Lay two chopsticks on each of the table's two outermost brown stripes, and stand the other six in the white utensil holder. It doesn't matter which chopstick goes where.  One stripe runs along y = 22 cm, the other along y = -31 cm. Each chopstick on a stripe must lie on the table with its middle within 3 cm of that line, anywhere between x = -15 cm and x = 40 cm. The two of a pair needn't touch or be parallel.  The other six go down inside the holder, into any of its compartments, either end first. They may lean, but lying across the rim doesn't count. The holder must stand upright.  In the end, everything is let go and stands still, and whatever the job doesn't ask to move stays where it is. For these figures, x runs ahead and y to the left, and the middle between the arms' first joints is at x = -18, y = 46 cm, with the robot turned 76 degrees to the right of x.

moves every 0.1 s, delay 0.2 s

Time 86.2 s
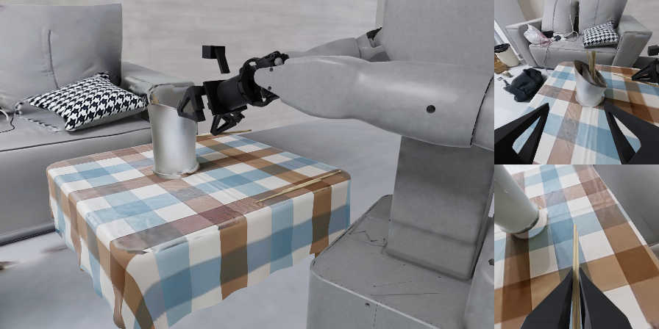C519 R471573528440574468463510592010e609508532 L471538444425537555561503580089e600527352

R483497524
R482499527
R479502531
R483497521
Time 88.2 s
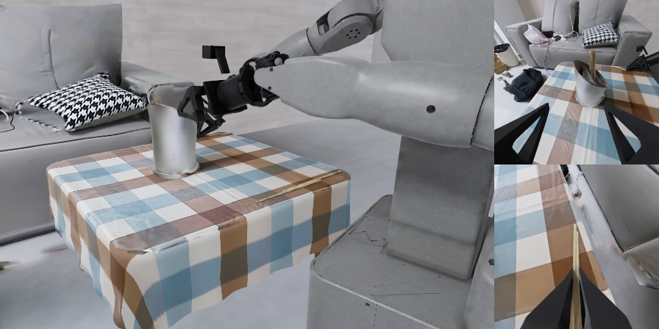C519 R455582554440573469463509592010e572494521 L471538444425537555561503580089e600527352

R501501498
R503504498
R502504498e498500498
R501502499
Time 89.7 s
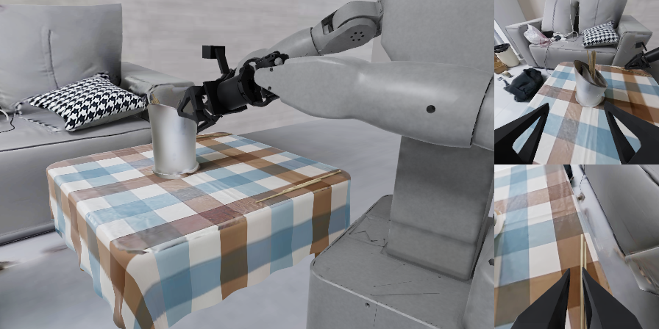C519 R453575551441573467461509591019e577496525 L471538444425537555561503580089e600527352

R501465503500500501516
R499474502
R500488502
R499495500
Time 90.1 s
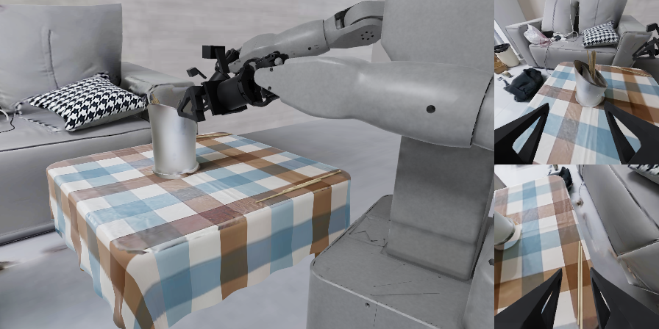C519 R455560554440573468461508592045e586495533 L471538444425537555561503580089e600527352

R498497499
R499498499
R499498499
R499498499
R499498499
hold
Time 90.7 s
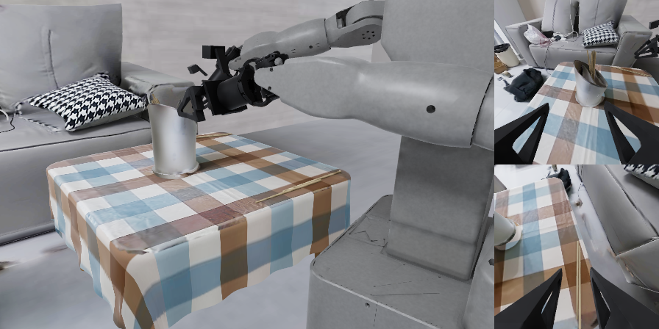C519 R455559555440573468462508592045e587495534 L471538444425537555561503580089e600527352

hold
hold
hold
hold
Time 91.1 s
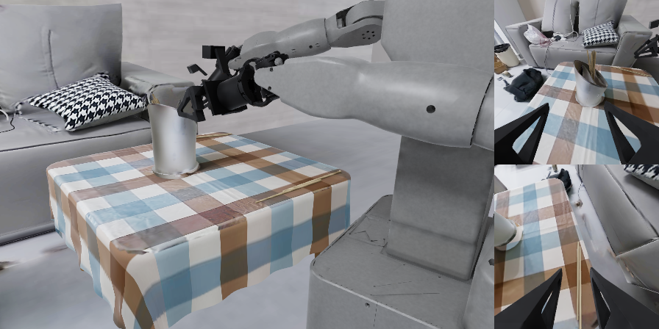C519 R455558555440573468461508592045e587495534 L471538444425537555561503580089e600527352

hold
hold
hold
hold
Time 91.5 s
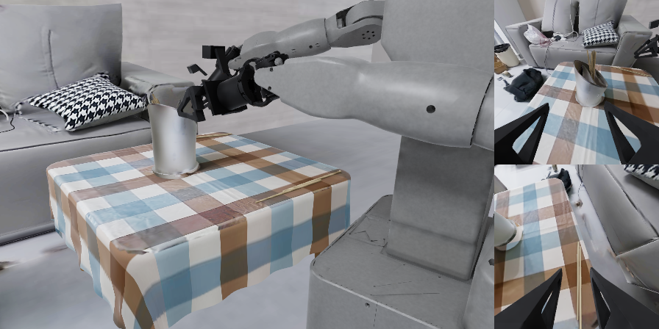C519 R455558554440573468461508592045e587495534 L471538444425537555561503580089e600527352

hold
hold
hold
hold
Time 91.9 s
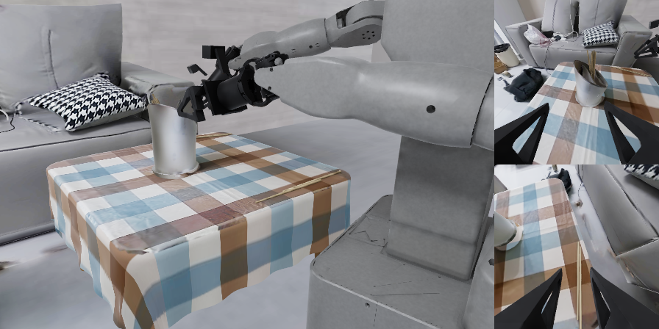C519 R455558554440573468461508592045e587495534 L471538444425537555561503580089e600527352

hold
hold
hold
hold
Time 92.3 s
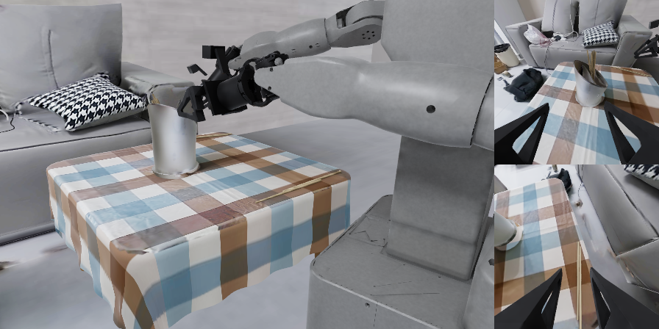C519 R455558554440573468461508592045e587495534 L471538444425537555561503580089e600527352

done
